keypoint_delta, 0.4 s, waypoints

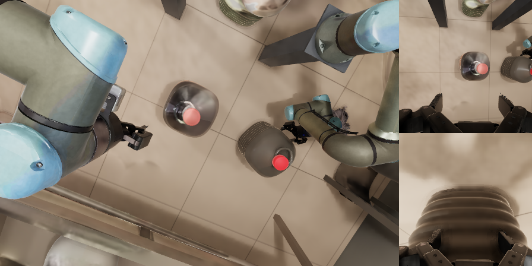R 569 1381 -337, -43 82 -37, 65 1 -76, 87. L -140 543 -96, 10 99 -5, 90 -12 -42, 87. Camera 1531, 4 97 -22, 100 -5 0

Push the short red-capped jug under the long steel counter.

R500501500496499505503500498 L500500500504500499496501502
